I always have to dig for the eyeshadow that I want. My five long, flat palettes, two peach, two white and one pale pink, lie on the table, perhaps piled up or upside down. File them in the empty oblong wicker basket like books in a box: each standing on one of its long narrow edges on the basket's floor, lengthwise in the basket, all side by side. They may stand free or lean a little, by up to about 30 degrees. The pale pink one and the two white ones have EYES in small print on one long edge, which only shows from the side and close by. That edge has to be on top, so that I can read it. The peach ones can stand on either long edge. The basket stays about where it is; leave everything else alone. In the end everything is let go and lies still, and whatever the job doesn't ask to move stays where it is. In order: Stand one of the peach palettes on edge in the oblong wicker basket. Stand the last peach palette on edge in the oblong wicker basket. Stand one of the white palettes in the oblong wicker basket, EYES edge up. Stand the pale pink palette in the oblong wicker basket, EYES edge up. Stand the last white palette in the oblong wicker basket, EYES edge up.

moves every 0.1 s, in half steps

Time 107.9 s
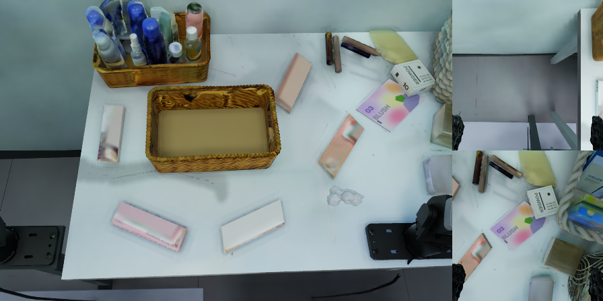C566 R609605350498589546600501502094 L389606343499589546600500502094

R490512509499516502478
R478526518495534503478
R443552530489542507488
R419568540487546507500
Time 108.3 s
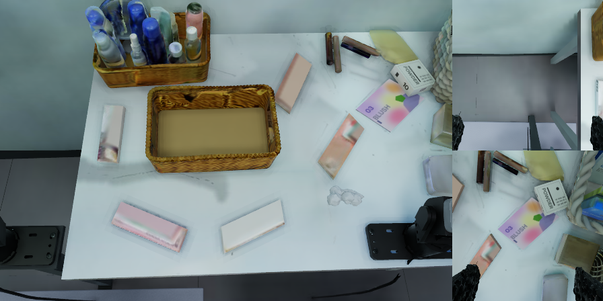C566 R604609351499591542600503496072 L389606343499589546600500502094

R402584546483544508500
R396590548481542509500
R396592546481540509500
R393596544481538509500
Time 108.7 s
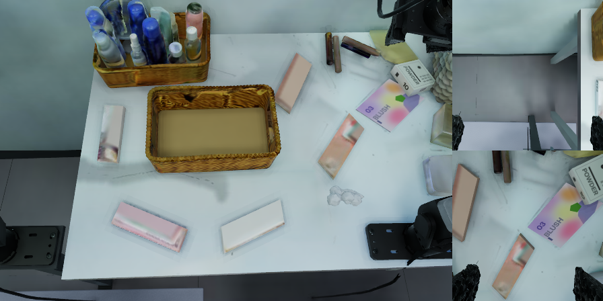C566 R582626357499596527598506482072 L389606343499589546600500502094

R392598540479536507500
R392602538479536507500
R393602536479534505500
R390594537481532507500
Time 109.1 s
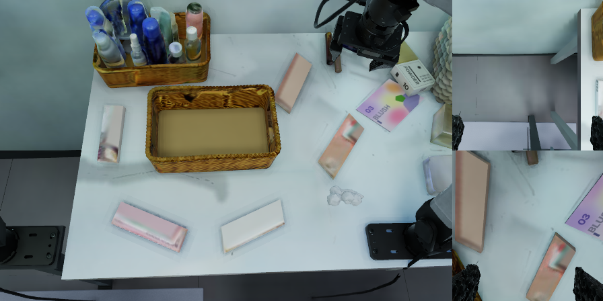C566 R566646362502599511595501469072 L389606343499589546600500502094

R392584538483528508500
R397580533484526510500
R413570525485520508500
R426560518485516506500
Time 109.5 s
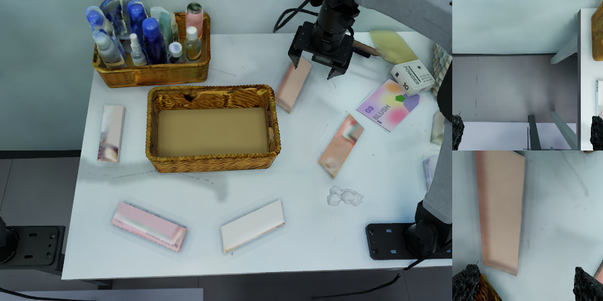C566 R551660368501600503592500461072 L389606343499589546600500502094

R444542514488510503500
R455532511492506502500
R474516502494504501500
R485506497494504501500
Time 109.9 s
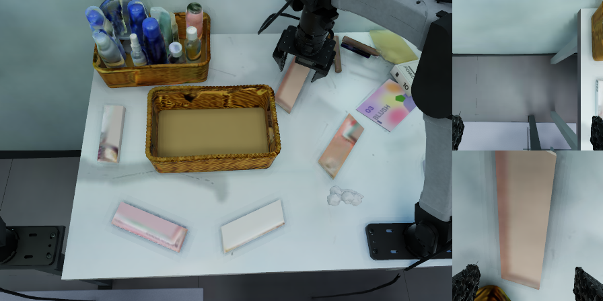C566 R546665370500600500591500459072 L389606343499589546600500502094

R489500497
R491500496
R492502494
R494504491496502499500
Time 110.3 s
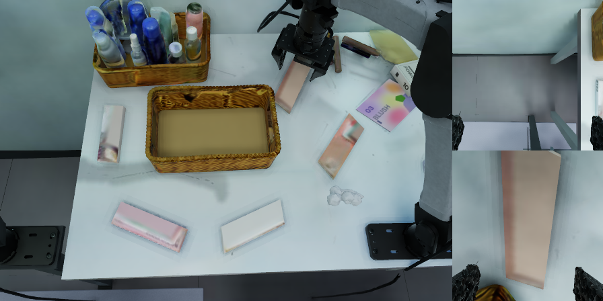C566 R545665371499600501591501458072 L389606343499589546600500502094

R496504491495502497500
R498502490
R500502492
R504500491
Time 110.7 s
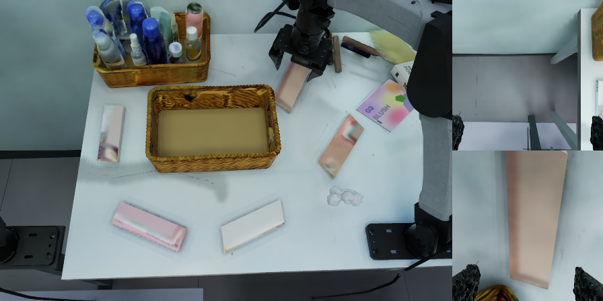C566 R544665370499600500590501457072 L389606343499589546600500502094

R506500490
R504500493
R503500497
hold
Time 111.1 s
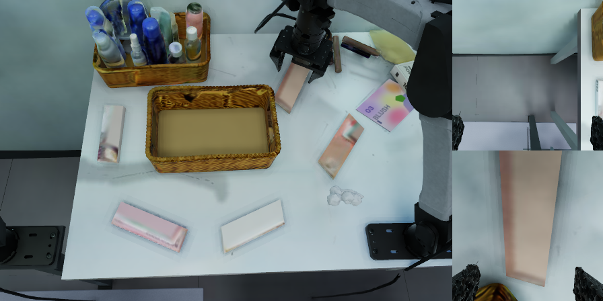C566 R544665370500600499590499457072 L389606343499589546600500502094

hold
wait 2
R499510494500500500495
R496520491500500500495
R494538485
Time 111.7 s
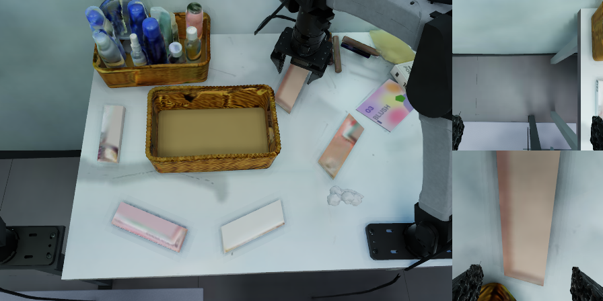C566 R544667368501600497590498457067 L389606343499589546600500502094

R492550483
R488550495505502503500
R487546505508504506500
R486538512510504508500
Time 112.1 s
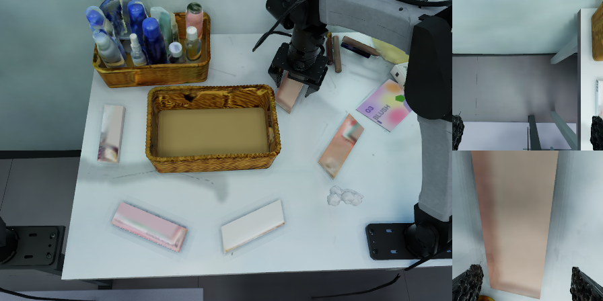C566 R544673365503600495590495457067 L389606343499589546600500502094

R491538513508504506500
R491526513507502504500
R491518513507502504500
R492516508505500503500
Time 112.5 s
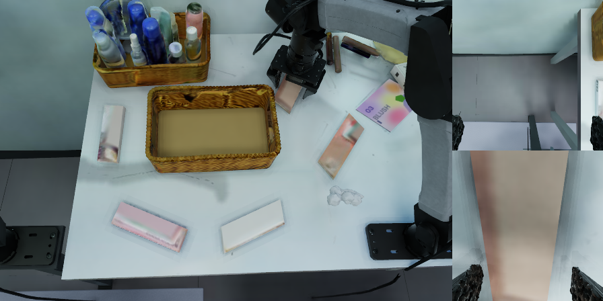C566 R543676366501600497590498456067 L389606343499589546600500502094

R495516505
R497516503
R497516503
R497512503
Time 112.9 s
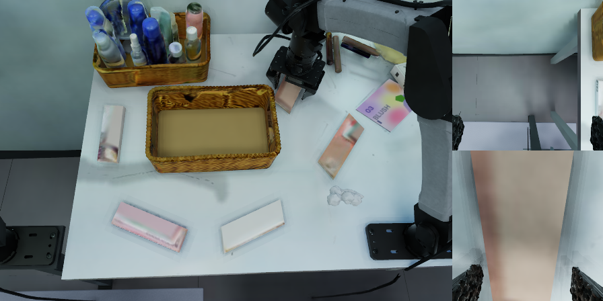C566 R543677366501600498590498456067 L389606343499589546600500502094

R497508503
R499504502
hold
hold
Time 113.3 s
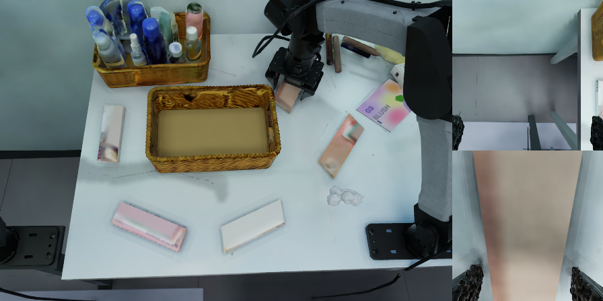C566 R543678366500600499590499456067 L389606343499589546600500502094

hold
hold
R500498500500500500474
R500498500500500500474
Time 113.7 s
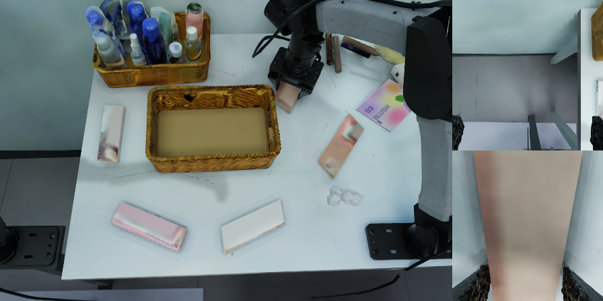C566 R543678366500600499590499456051 L389606343499589546600500502094

R500498500500500500486
R502498500500500500494
R502498500500500500494
R500498500500500500494
R506484492496500499504 L518496508509514504468
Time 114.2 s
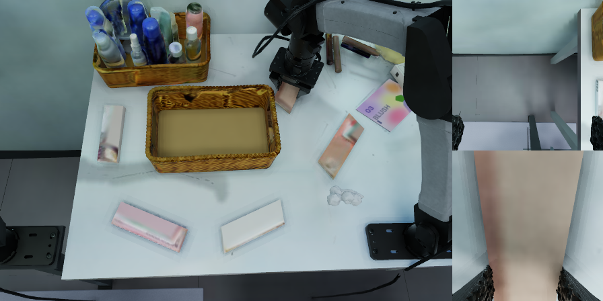C566 R543678366500600499590499456048 L389606343499589546600500502087

R511468485493500496500 L535494518516528508468
R512442483493500496500 L567490523526548514483
R514418480491500496500 L594480523537562516500
R509396487 L609476519543572516500
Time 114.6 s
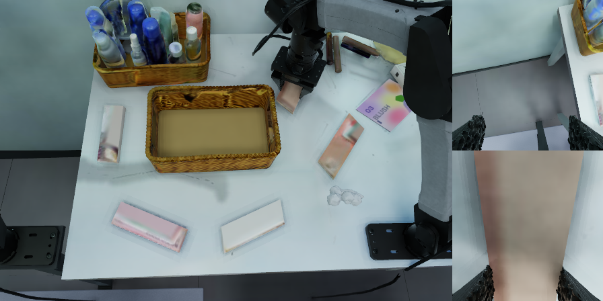C566 R544674365502600495590496456048 L399608345506586551598506479063

R506384492 L613476518545574518500
R504380491499498502500 L616478521545576516500
R502376491499496504500 L621478522545578514500
R490380486499486515500 L621478522545578514500
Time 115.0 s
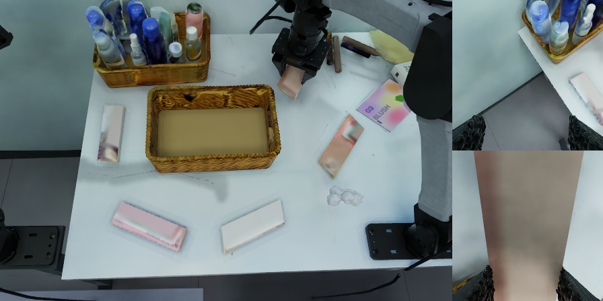C566 R542662366501600495590497457048 L417610346520579558582519446063

R479384480500476525500 L624476520544580512500
R468400469501462537500 L627476515546580510500
R460402462501452547500 L628478512546580510500
R457402459504448550500 L632482509545582508500
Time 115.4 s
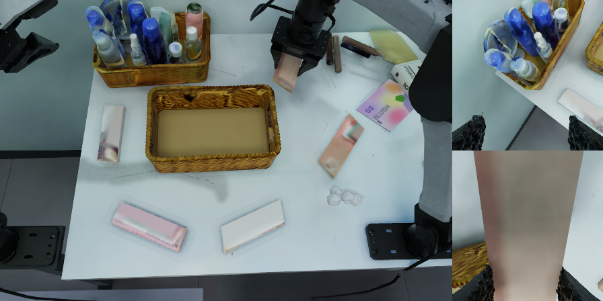C566 R537654364490599492594507468048 L433612347535573558557533425063

R458410455502446553500 L634484509545582508500
R460424452502446551500 L634492511543582508500
R458434453502446553500 L634500509539584509500
R456438455503446555500 L633504505539584509500
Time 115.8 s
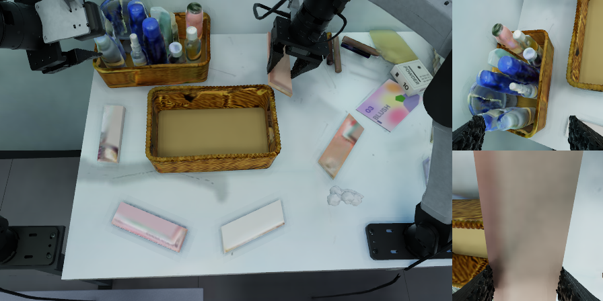C566 R531647355470594482595529492048 L454614348554568550517549415063

R455434459506446558500 L630506502539586509500
R454434464508448560500 L629506498539586509500
R457436465508450560500 L627506496539586507500
R460438469509454555500 L627496498540586505500
